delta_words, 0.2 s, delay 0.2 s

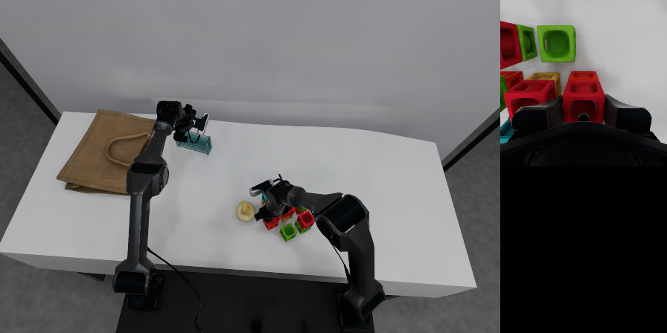R 95 1023 396, -3 100 6, -88 0 -47, 44. L -223 972 735, 10 92 37, 28 -38 88, 77. Camera 1101, 1 86 50, 100 -2 0

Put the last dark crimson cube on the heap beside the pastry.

R down 3 near 2 tipaway 0 open 15 L right 0 tipaway 0 open 1
